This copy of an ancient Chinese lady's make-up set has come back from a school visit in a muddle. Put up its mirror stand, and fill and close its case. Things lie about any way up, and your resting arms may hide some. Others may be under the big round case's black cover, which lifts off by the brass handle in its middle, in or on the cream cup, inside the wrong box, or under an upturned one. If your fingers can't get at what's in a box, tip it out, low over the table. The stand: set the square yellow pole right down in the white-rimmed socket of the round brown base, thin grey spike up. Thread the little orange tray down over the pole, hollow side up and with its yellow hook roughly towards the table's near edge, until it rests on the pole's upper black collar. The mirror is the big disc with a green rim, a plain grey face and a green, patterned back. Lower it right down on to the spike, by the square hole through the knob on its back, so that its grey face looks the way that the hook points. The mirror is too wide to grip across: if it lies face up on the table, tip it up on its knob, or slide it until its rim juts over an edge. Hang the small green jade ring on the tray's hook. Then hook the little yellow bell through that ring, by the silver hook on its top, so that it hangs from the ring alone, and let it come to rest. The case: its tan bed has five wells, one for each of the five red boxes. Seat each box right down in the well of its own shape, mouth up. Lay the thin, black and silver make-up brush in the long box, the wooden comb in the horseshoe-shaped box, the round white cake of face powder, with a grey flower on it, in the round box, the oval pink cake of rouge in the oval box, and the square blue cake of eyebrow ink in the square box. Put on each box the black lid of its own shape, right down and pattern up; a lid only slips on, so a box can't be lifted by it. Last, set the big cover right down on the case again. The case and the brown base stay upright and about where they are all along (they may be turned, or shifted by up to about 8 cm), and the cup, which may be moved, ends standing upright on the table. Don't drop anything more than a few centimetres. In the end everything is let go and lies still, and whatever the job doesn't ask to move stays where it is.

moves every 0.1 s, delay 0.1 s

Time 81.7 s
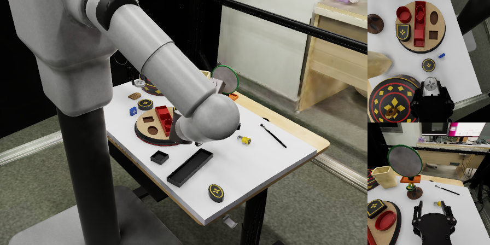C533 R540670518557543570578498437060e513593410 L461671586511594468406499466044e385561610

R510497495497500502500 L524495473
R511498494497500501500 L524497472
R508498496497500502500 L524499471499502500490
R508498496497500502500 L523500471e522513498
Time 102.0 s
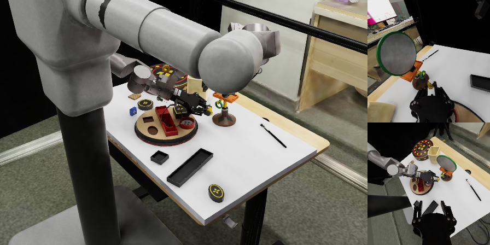C533 R523635506471578555595531507060e516560396 L526673539590543490481517403020e401612581

L505507498495491503490
L504506500495490503490
L504506498494491503490
L503505499495494502490
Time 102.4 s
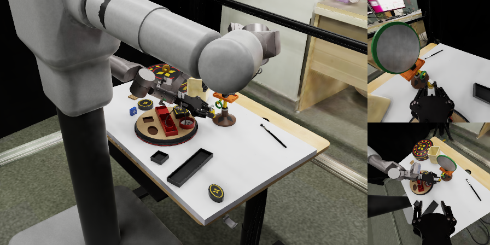C533 R523635505471578555595531507060e516560396 L528675539589546498494509401020e403616576

L503505500495493502490
L504506500494489503490
L504505498494490503490
L502503498496495502490
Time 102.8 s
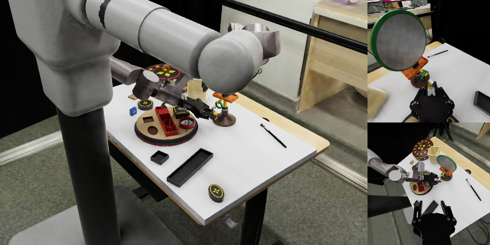C533 R523635505471578555595531507060e516560396 L529677538587549506506501400020e405618571

hold
hold
hold
hold
hold
